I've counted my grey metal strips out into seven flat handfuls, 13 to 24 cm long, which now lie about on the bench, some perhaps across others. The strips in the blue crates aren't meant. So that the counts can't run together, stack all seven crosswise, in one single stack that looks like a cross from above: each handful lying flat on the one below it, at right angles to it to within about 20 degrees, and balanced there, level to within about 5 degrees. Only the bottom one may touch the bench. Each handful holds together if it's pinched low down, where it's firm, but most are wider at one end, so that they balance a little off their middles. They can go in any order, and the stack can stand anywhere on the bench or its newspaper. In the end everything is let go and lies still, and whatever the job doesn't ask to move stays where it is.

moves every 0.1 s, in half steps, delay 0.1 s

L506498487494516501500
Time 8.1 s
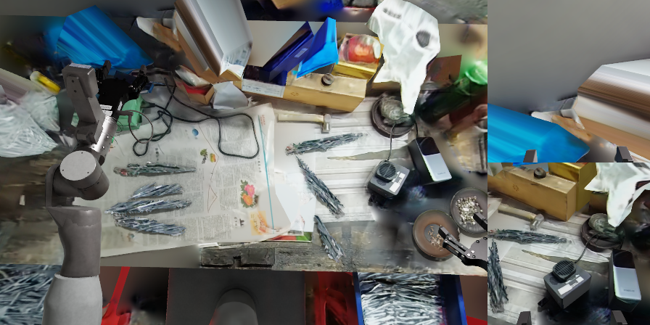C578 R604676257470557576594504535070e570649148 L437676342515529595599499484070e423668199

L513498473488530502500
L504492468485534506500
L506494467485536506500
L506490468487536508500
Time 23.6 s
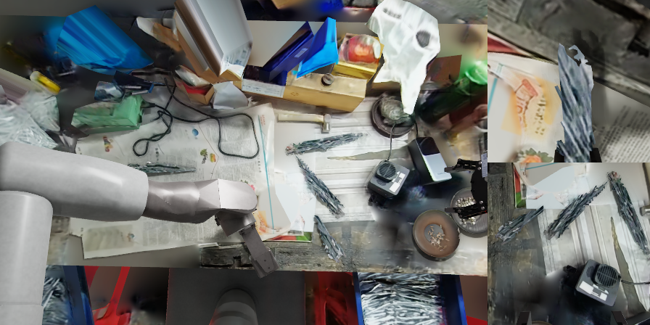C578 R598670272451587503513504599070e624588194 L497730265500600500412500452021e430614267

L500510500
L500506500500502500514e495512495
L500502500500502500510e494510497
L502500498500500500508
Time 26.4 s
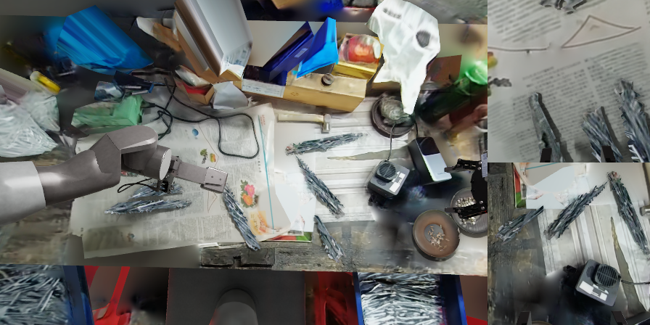C578 R598670272451587503513504599070e624588194 L455723289500600500477500403043e395612255

L459500521500476500500
L454502527500476500500
L474502517500484500500
L478502513500488500500
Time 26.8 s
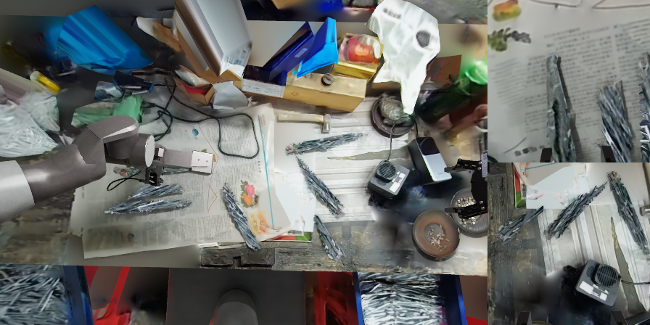C578 R598670272451587503513504599070e624588194 L447723293500600500491500400043e392612253

L479502509500488500500
L476502511500488500500
L483502510500490500500
L485502510500490500500
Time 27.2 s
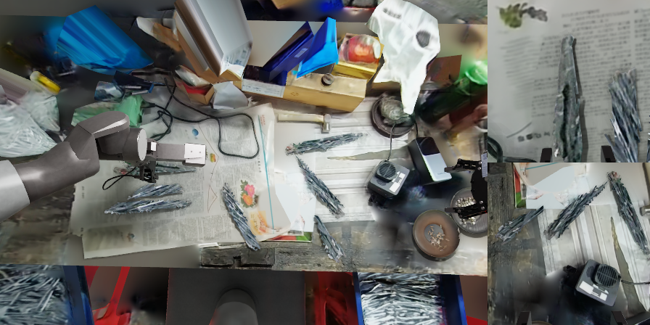C578 R598670272451587503513504599070e624588194 L444723295500600500499500400043e391612251

L485502508500492500500
L483502508500492500500
L485500506500492500500
L489500505
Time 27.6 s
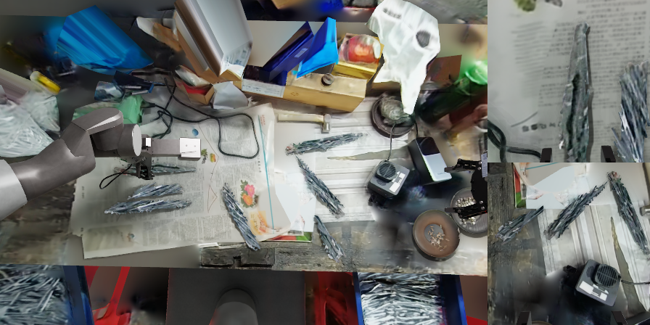C578 R598670272451587503513504599070e624588194 L441723297500600500504500400043e390613251

L496500501
hold
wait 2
L498524500
L498546500
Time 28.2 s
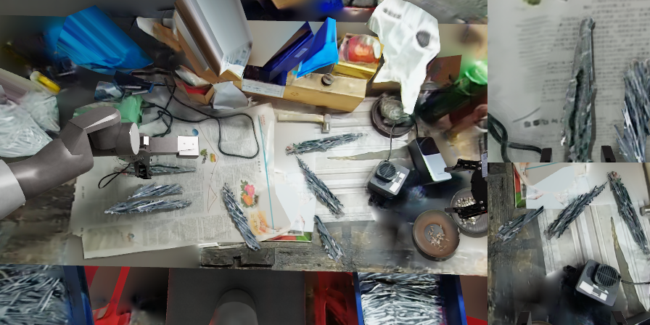C578 R598670272451587503513504599070e624588194 L440724298500600501506501400043e390614251

L500546496
L502532496
L502518498500498500500
L500512498
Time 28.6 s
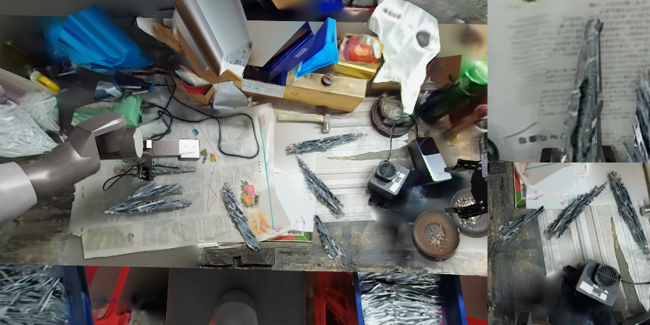C578 R598670272451587503513504599070e624588194 L440731297500600500506500400043e392617251

L502506500500500500460
L502504500500500500460
L502504500500500500468
L500504500500500500474
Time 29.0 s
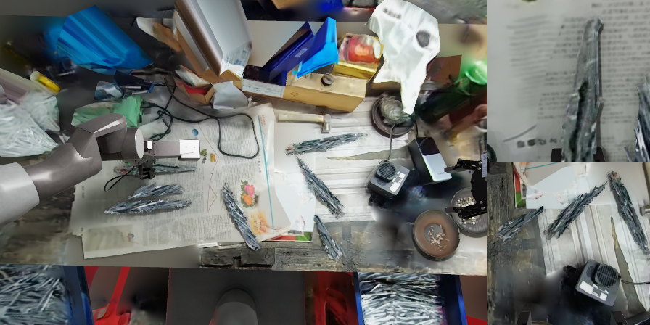C578 R598670272451587503513504599070e624588194 L440732297500600500507500400026e392617251

L507476495500500500474
L513450492500498500474
L538452483500494498490
L558470475502490498490
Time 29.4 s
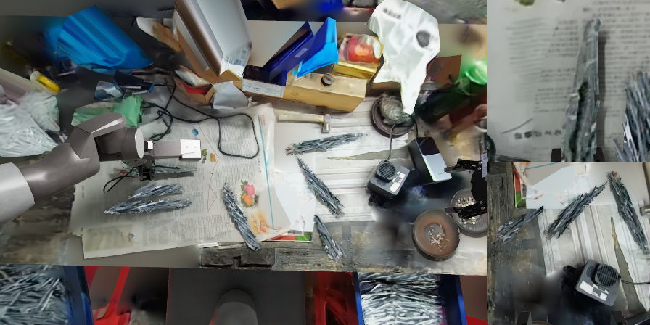C578 R598670272451587503513504599070e624588194 L441727296500600500509500400026e391616251

L565484464500490498490
L569492460498490498490
L571496462498488498490
L571500462498490498490
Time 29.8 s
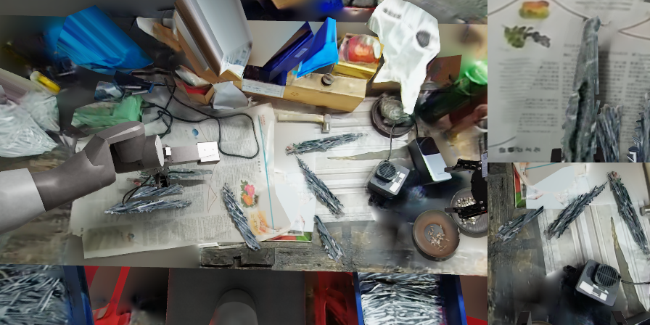C578 R598670272451587503513504599070e624588194 L453724290500600501518501402026e393619251

L569500460500490498490
L572500459500488498490
L572500459498488498490e546482538
L562498469502490502490e551478541
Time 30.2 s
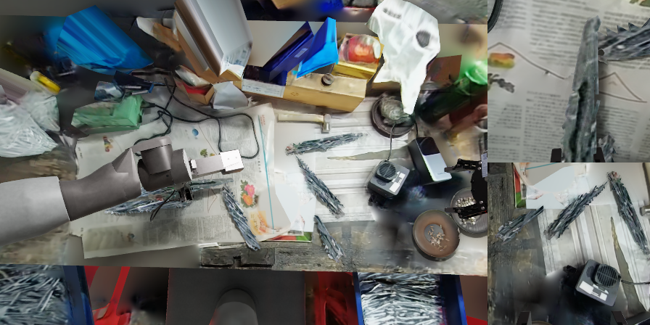C578 R598670272451587503513504599070e624588194 L466724281501600499528499404026e399625252

L564496472504490502490
L562498467502492500490
L567500462500490500490e545522510
L565500464500488500490e549516512
